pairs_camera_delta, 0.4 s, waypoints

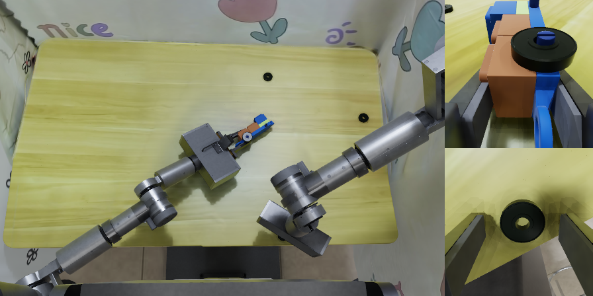R 153 217 955, 0 32 95, 84 51 -17, 42. L 56 -27 1034, 78 -40 49, 57 78 -26, 27. Camera 995, 0 -32 -95

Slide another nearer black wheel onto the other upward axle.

R: position x=+2 y=+2 z=+5 rotation rx=+0.0 ry=-0.1 rz=+0.1 grip=+1 | L: position x=+0 y=+0 z=+0 grip=-13
